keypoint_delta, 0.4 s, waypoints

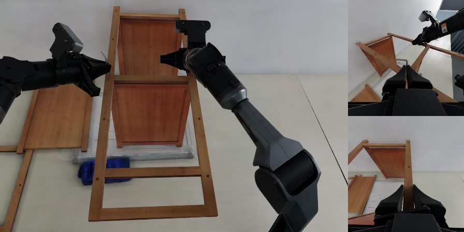R 82 514 587, -5 64 77, 100 0 6, 21. L -128 477 494, 73 37 57, 61 1 -79, 3. Camera 860, 6 80 60, 100 -8 0

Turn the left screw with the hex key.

R499501499523498504481498501 L500501505500500500506500493
